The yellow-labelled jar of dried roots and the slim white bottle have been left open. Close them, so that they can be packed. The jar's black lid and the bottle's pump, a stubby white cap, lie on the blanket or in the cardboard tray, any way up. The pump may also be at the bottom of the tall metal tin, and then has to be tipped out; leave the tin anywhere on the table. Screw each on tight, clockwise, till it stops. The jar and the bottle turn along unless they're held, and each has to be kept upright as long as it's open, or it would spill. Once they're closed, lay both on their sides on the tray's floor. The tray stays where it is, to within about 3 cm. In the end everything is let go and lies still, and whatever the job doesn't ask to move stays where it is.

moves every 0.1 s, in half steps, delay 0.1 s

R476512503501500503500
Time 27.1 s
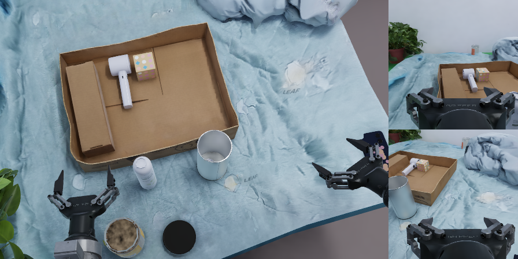C567 R576714332454556568582499557102e616676191 L438713322488525596599500512102e455690158

R454524506504502506500
R416536506506502508500
R395544506507502511500e490512505
R379540499509500511500e498508506
R378542486507498511500
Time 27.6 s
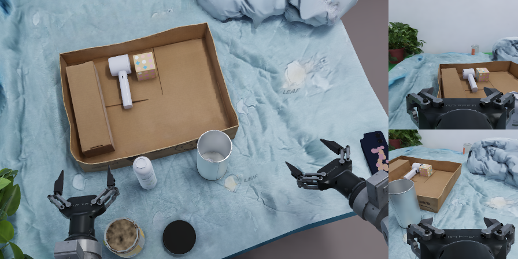C567 R560721334453550573584499555102e612679191 L438713322488525596599500512102e455690158

R378538481509498511500
R381538478510500509500e486516506
R382538468511500512500e499510508
R379538459513496511500
R404536460510496509500
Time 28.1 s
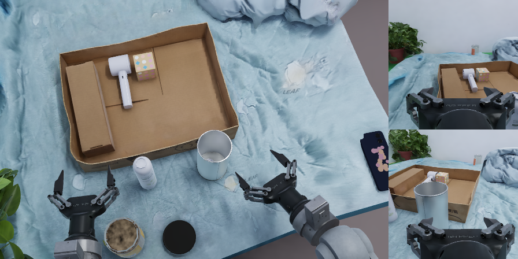C567 R531729329450537578584499555102e609682192 L438713322488525596599500512102e455690158

R426528468506498508500e509512518
R465516484e523506520
R482508490
hold
hold
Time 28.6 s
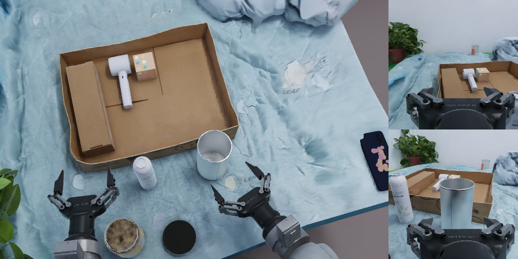C567 R519733324447532579583500556102e608685194 L438713322488525596599500512102e455690158

hold
R486510518
R473518539
R464518552e499552563
R463518549e504550571
R464520547
R464520547
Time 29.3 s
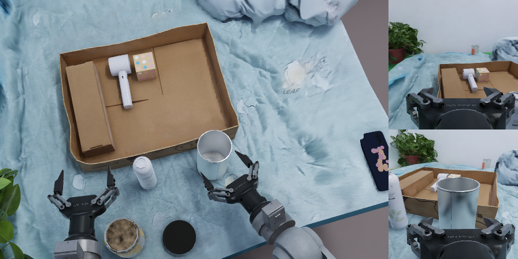C567 R512737334448532579583500555102e607694205 L438713322488525596599500512102e455690158

R474514536
R482508522e514516542
R491506510e528506538
R494504504
R496502501
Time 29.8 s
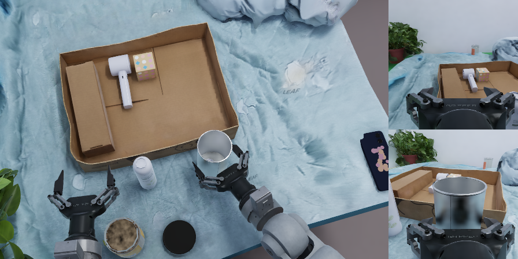C567 R508740341448532579583500555102e606700214 L438713322488525596599500512102e455690158

hold
R500502500500500500460
R500502500499500502460
R500500500499500502460
R500500500500500500460
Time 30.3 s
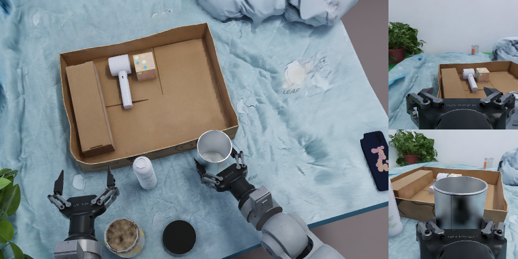C567 R507740341447532579583500556082e606700215 L438713322488525596599500512102e455690158

R500500500500500500460
R500500500500500500460
R503484490503498499490
R507470483
R519464479519492494490
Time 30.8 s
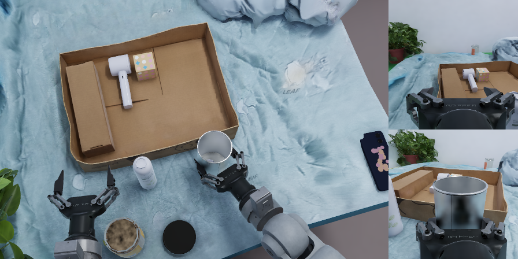C567 R508739340447532579583499556082e608699215 L438713322488525596599500512102e455690158

R530464478534486486490e569464508
R536484478535484482490e575460516
R535490478535482482490
R531496483530486485490
R527500488523488487490
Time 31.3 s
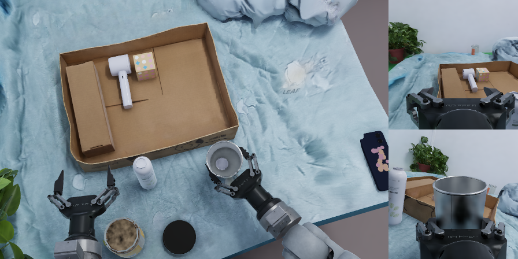C567 R514731336440516578574473562082e621692216 L438713322488525596599500512102e455690158

R514500494513494494490
R507502498
hold
hold
hold
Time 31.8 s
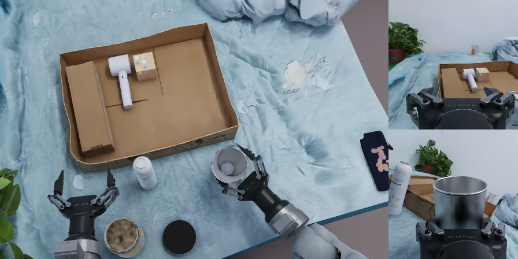C567 R517731335437512577570464562082e625689218 L438713322488525596599500512102e455690158

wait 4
R510498501506498489490
R519498500514494477490
R534496500522492463490
R540498498527490454490
R543504503529488450490
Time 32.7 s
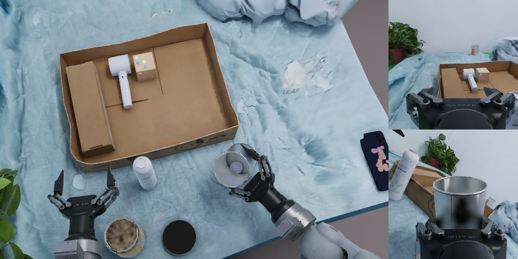C567 R522732334437516576558444560082e630685219 L438713322488525596599500512102e455690158

R544508508529488450490
R539508515530488453490
R532510517532488454490e526480525
R528510524532488452490e519486527
R524510529532488454490
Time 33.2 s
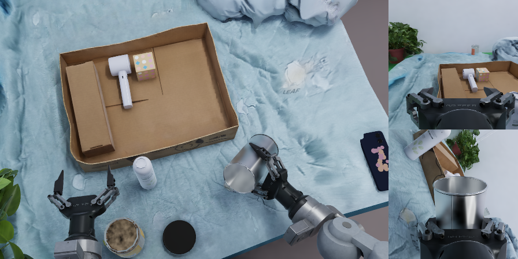C567 R531735336437523574519412544082e639678226 L438713322488525596599500512102e455690158

R520508530529486457490
R517510526528486459490
R506508513532494466490
R496508499533500475490
R488512486532500479490
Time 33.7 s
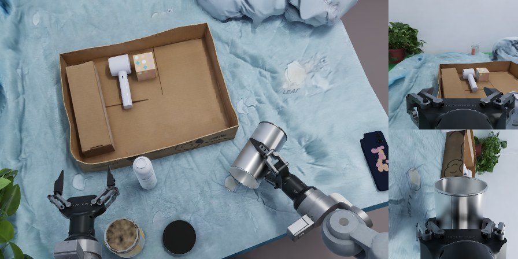C567 R534737341440524576482403516082e642677232 L438713322488525596599500512102e455690158

R491510489532500479490
R491504489532500479490
R490500486532502479490
R488494484534502479490e467526466
R487492481534500479490e462526456
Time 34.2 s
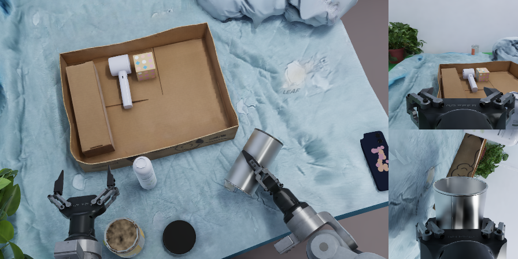C567 R531737336443511581463408487082e637682229 L438713322488525596599500512102e455690158

R495496488525502483490
R500498494519502487490
R501498498511502493490e477510474
Re481508475
R505498504
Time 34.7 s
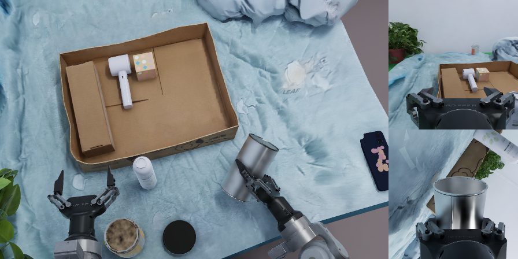C567 R529736333444504583453417471082e631686222 L438713322488525596599500512102e455690158

R503496503
hold
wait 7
R497500497502500494490
R493498496506500489490
R488494492508500482490e478504465
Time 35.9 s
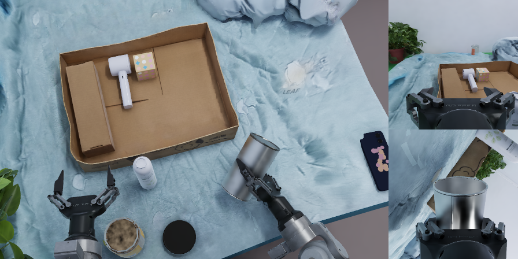C567 R529736334444504583450419470082e629686220 L438713322488525596599500512102e455690158

R487494489509500478490e471504455
R490492491511502478490
R490494491512500476490
R487492489510500476490e477502467
R485492489510500476490e469502460
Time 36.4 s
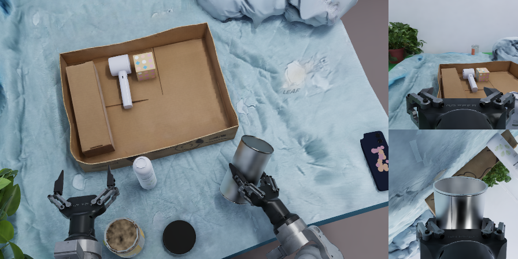C567 R526735331445507583434435462082e625687214 L438713322488525596599500512102e455690158

R490492492508502482490
R493494496507502485490
R495498496504500493490
R497500497e490500491
Re492500491
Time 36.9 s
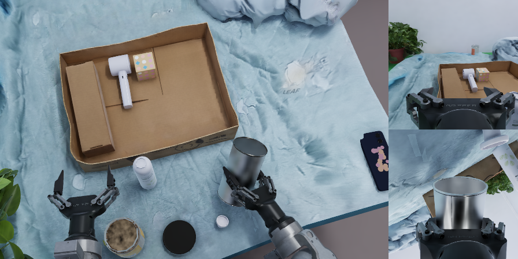C567 R524733330447509584426446459082e621687209 L438713322488525596599500512102e455690158

hold
hold
hold
hold
hold
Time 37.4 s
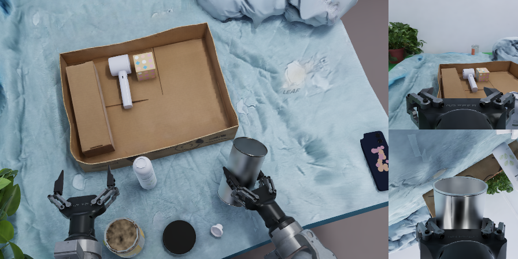C567 R524733329447509584426446459082e621687208 L438713322488525596599500512102e455690158

hold
hold
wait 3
R510484514496500499490
R520468530494500498490
R553476538475500494490
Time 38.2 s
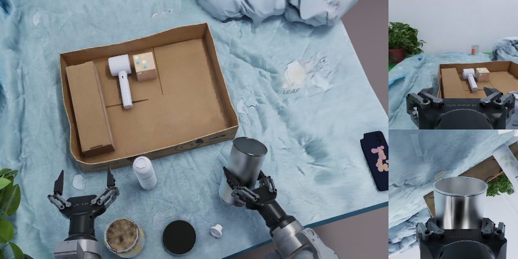C567 R525733331446512583426446460082e623686209 L438713322488525596599500512102e455690158

R576504533455498490490
R583510523452496487490
R577514516451498482490
R575518508450498478490
R572512506453496476490
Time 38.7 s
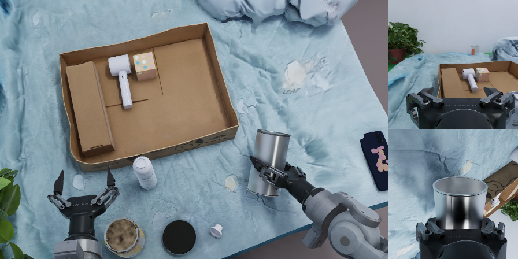C567 R543739335449552569420443484082e637676217 L438713322488525596599500512102e455690158

R573512501456496473490
R576510499457496469490
R574508492461496471490e548464600
R573504494466496470490e554440612
R547526496481498479490
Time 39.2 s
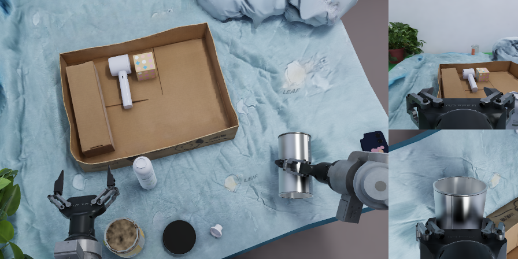C567 R562745331465586537408461503082e646670234 L438713322488525596599500512102e455690158

R515540507498498493490
R499540496e511480525
R502524501e517470533
R504512501
R500508500
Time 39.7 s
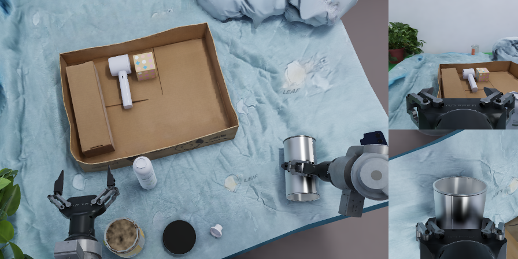C567 R566752331470590533406467504082e651664245 L438713322488525596599500512102e455690158

hold
Re505490512
Re505490510
hold
hold
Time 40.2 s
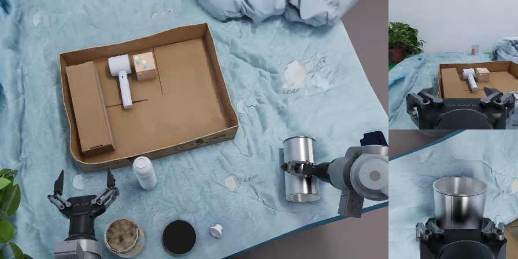C567 R566752331470590533406467504082e652663246 L438713322488525596599500512102e455690158

hold
R500500500500500500521
R500500500500500500521
R500500500500500500519
R500500500500500500507
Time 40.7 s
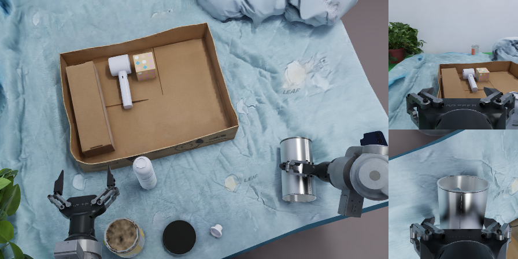C567 R566752331470590533406467504098e652662246 L438713322488525596599500512102e455690158

hold
hold
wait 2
R508476490
R517450480
R521412473500500500500
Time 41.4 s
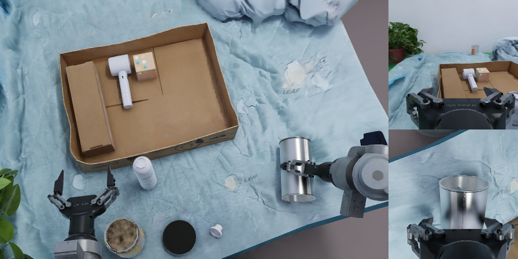C567 R567749330470590533406467504101e653660246 L438713322488525596599500512102e455690158

R523390468e517432447
R469408477489510513500e513454504
R414436485477522526500
R394446491471526531460
R390444488467524531460
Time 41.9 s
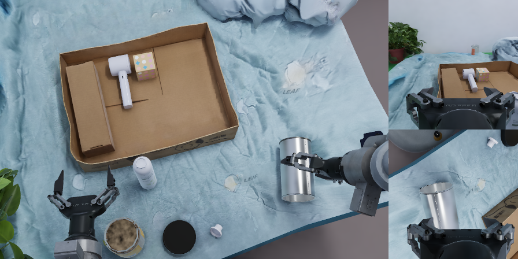C567 R558729324461588525413455521097e656648248 L438713322488525596599500512102e455690158

R402430483464524528464
R417418484465522524483
R424412475464520520494
R426412468463518515500e474586534
R402430453458514514500e441668552
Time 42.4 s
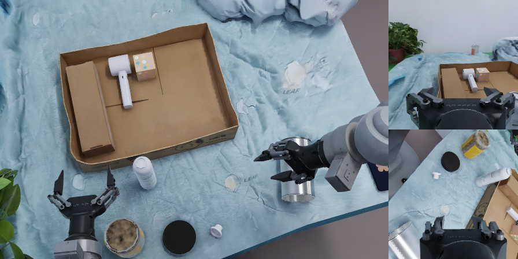C567 R536711317445583505433452556057e654642270 L438713322488525596599500512102e455690158

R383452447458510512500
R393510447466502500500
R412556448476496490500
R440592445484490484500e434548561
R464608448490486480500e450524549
